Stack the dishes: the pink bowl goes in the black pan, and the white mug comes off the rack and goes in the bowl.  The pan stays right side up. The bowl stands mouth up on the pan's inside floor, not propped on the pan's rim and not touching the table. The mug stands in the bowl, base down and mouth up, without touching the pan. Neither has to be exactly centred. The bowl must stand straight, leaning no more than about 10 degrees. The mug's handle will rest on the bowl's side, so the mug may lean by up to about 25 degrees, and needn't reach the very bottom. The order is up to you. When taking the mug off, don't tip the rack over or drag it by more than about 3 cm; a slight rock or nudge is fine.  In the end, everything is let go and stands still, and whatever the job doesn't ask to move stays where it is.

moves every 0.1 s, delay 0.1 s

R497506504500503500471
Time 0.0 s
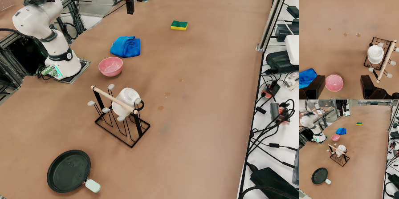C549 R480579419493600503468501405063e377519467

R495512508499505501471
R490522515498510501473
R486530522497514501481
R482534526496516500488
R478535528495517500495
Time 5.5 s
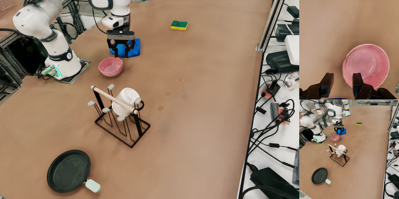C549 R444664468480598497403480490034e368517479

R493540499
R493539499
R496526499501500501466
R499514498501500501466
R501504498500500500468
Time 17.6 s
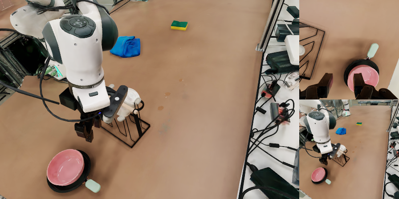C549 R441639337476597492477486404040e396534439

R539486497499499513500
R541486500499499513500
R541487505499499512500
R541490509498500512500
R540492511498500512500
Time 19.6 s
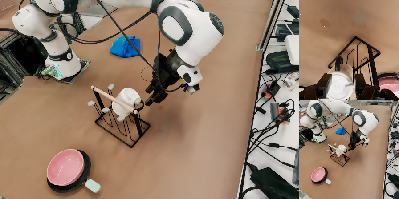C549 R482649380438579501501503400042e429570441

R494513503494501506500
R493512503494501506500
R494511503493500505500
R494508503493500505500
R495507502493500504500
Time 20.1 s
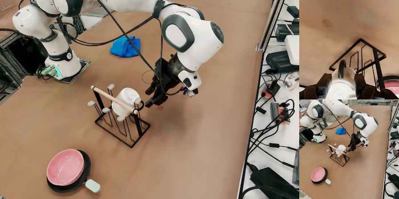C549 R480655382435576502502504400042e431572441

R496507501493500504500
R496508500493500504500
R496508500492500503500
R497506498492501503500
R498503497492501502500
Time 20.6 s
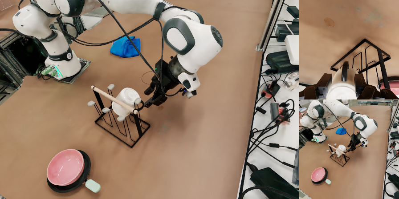C549 R479657384433574503502506400042e431572442

R500501495492501502500
R500501495492501501500
R500501495492501501500
R500501495492501501500
R500501495492501501500
R500501495492501501500
R500500496493500501500
R500499498495500501500
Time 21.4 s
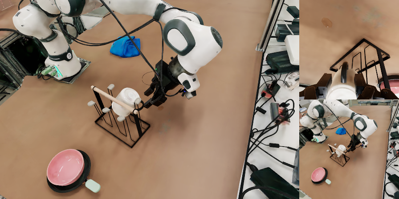C549 R479658384433574500502502400042e431573442

R499498499497500501500
R499497498
R498497497
R498497497
R498497498
R498497498
R498497498
R498497498
R498497498
R499497498
R499497499
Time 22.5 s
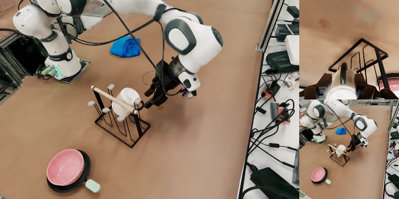C549 R479658383432573498502499400042e432573443

R499498500
R500498500
hold
R500498500
R494504501500499503500
R489510501500499506500
R484516501500499508500
R483519501500499509500
R484518500500500509500
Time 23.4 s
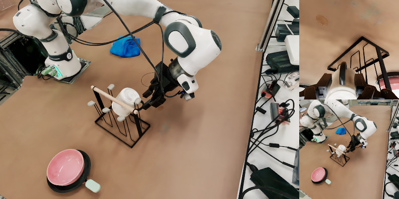C549 R476660383429570497502499400042e432573443

R486516500499500508500
R488512500500500508500
R490508501500500507500
R492506502500500506500
R493505501500500506500
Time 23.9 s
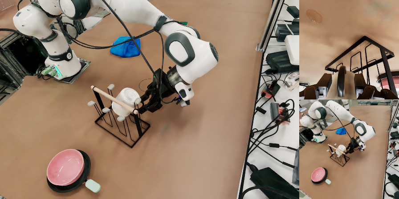C549 R472666383424565497503499400042e433577443

R493505501500500506500
R494505501500500506500
R496504501500500504500
R498502500500501503500
hold
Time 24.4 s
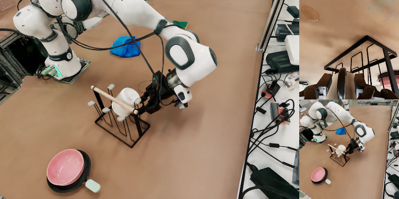C549 R469668383422562496504498400042e434579443

hold
hold
hold
hold
R503500500
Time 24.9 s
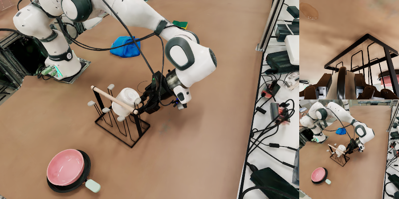C549 R468668384421561497503499400042e434579443

R504500499
R503500500
R503499500
R502499500
R502499500
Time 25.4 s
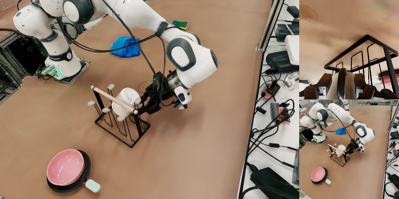C549 R469668383420560497503498400042e434582443

hold
hold
R501499500500500500460
R501499500501500500460
R501499500501500500461
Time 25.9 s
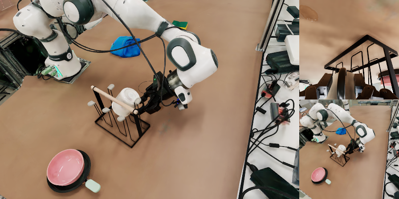C549 R469668383420560497503498400036e434582443

R501499500501500499468
R501500500501500499476
R501500499501500499483
R501500499501500499487
R501500499501500499487
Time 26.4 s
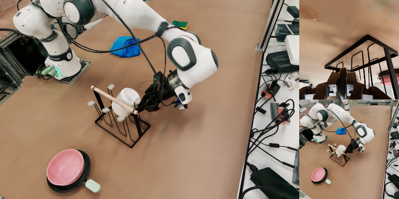C549 R469668383420560497502498400014e434582443

R501500499501500499487
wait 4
R500498501
R500496503501499498490
R501489507501499496490
R503482511501499494490
R504474513501499491490
R504467516501499489490
R504461518501499487490
R503457519501499485490
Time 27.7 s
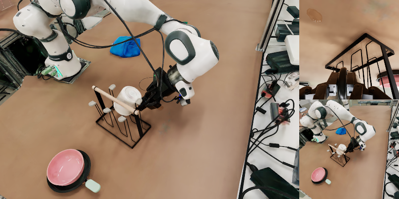C549 R473663383425567496503498400014e432574444

R505448519502500481490
R507440519502500477490
R507437519502500476490
R506439520502499475490
R508448521499501475490
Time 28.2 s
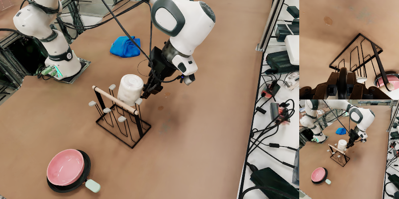C549 R480644384444583496502496400014e423554448

R511458521497503475490
R514472521492507478490
R517483521488511480490
R518492521485514483490
R519497521483515485490
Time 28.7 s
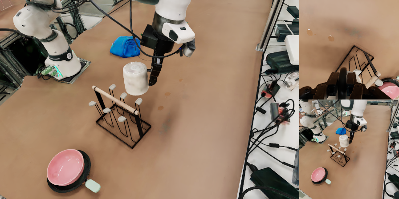C549 R490628384470595491492488401014e411538452

R518498518482515486490
R517498515481516487490
R514498511481516487490
R513498507481516487490
R511498504481516487490
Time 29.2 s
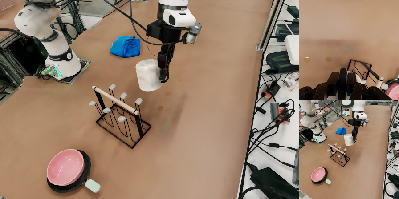C549 R501628386483595474468470410014e408534458

R510499502481516487490
R507500499481516487490
R506501497481515487490
R502503492481515487490
R500505488481515486490
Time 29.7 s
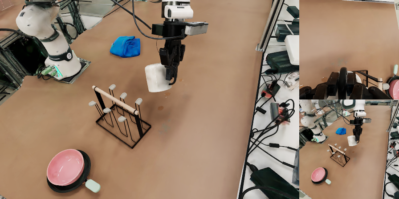C549 R507628383488588455444457429014e409533462

R499510486481515486490
R499513485482515487490
R499518486482514487490
R500520487481514487490
R501522488481514487490
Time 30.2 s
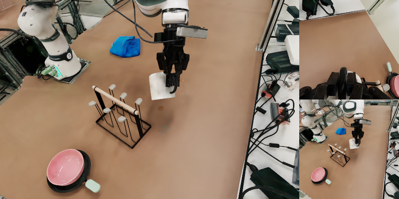C549 R507630373489575435422453459014e412536464

R501523489481514487490
R502523490482514487490
R503523489482513487490
R505522488481513487490
R506522487480514487490
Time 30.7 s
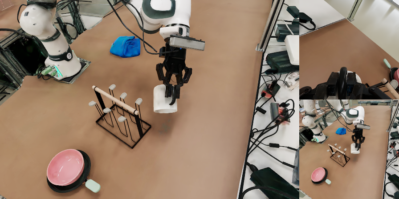C549 R506638367485563424410459485014e419542467

R506522487480514488490
R504521487479515489490
R504520488479515489490
R504520489478516489490
R504521491478516489490
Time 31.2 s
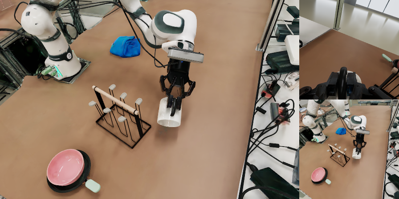C549 R507647362477548415404475512014e430555471

R503522493479516490490
R503516497485511493490
R503514499488508495490
R502511500490507496490
R500508500492506496490
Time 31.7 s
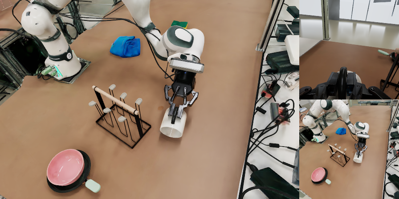C549 R507655360468534412405490531014e438572472

R499508501493505497490
R498508500494505497490
R497507500495505498490
R497507499495505498490
R497508499495505498490
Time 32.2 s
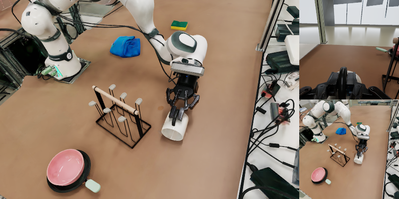C549 R508659360464529411407497537014e441580472

R496505498496504499490
R496503498497502499490
R496500498
R496499498
R496499499
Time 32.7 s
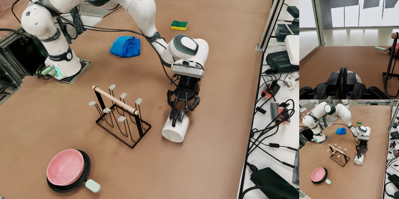C549 R508661360462526411408500539014e441584472

R496499499
R495499499
R495499499
R495499499
R497500499501501500514
R499500500502501500510
R500500500510501497510
R499501501518501494500
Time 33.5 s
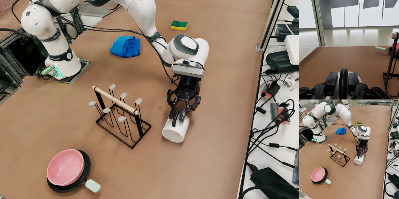C549 R509660360462527411408501539022e441583471

R497502502525501491500
R497502503529499490500
R495503506532499489500
R493505510533498489500
R493507514533497489500
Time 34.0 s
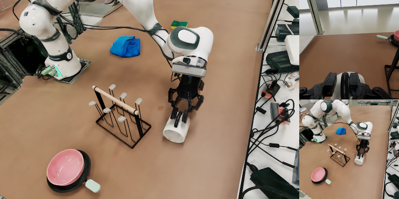C549 R510658356465553423409502542024e438573464

R493507517532497489500
R493507519531496489500
R494507520531496488500
R495507520531496488500
R496506520530496488500
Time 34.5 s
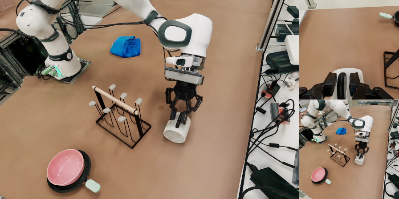C549 R510659356474578444410501543024e431562454

R497505520530496488500
R499505520529495487500
R500504519528495487500
R502503518527496487500
R503502517527496487500
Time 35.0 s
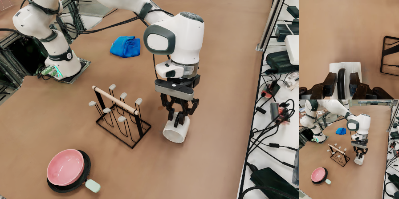C549 R508660358487596474410499543024e424557443

R503501517527496487500
R503500517527496488500
R504500516527497488500
R506501515527497488500
R507504513526497488500
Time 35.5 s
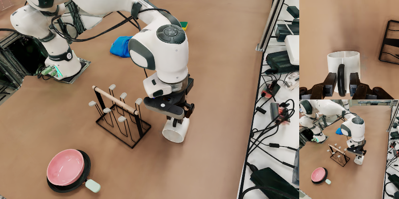C549 R508660360503600507410500543024e417558431

R508506512526497488500
R509506511526497488500
R510506509519497491500
R511504507511497493500
R512503508505497496500
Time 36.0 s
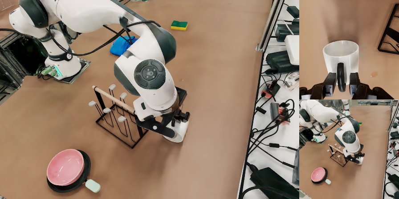C549 R507661361515593535410499543024e413567421

R512501512503497498500
R510499513502497499500
R507499512502498499500
R505501510
R505501511
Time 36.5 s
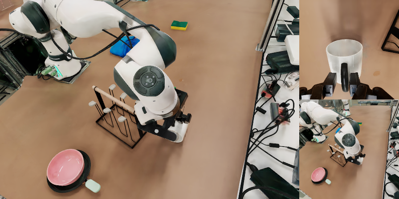C549 R509661361517591537409500542024e413571419

R505502511
R505502511
R505502511
R505501511
R505501511
R504501509
R503501508
R502501507
R502501507
R502501507
R502501507
R502501507
R502501506
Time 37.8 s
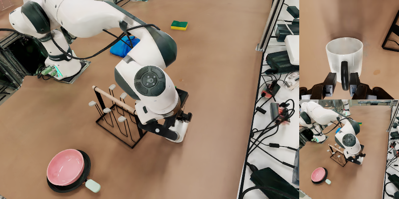C549 R509661362517591538409500541024e414571419

R502501505
R501501503
hold
hold
hold
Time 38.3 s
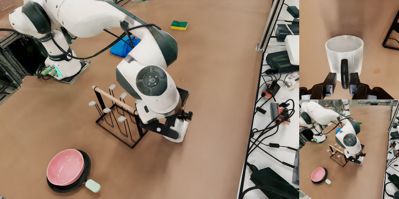C549 R510661363517591538409500541024e414571419

hold
R498502500
R497504499
R497504499500500500477
R497504499500500500477
R497502499500500500479
R497501498500500500487
R497501498500500500487
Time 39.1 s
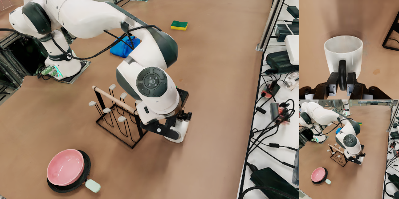C549 R510662363517591539408500540014e414571419

R497501498500500500487
R497501498
R497501498
R497501498
R497501498
R495486496498503503490
R494470494495505506490
R485458486492509512490
R478447479488513517490
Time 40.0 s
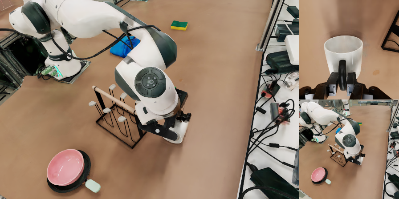C549 R508661362516591537409499541014e414571419

R473451473487514518490
R472460471487514518490
R470474470488514517490
R469484468488514516490
R468488468488513515490
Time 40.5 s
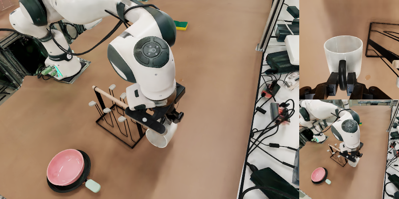C549 R497649351502597524417488554014e414567421

R468489469487513515490
R468489470487513515490
R468488472487513515490
R467487474487513515490
R466487475487513515490
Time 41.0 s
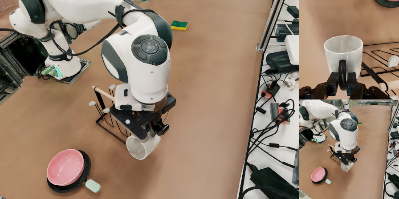C549 R483648340488598513427482566014e414567421

R464487476487513516490
R462487478487513516490
R461487479487513516490
R461488480486512515490
R460488482486512515490
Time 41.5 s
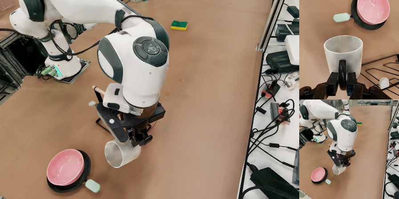C549 R469646332472596504440479577014e414567422

R458488484487512515490
R457487487487512515490
R456485488487512515490
R455484491487512515490
R455483494487512515490
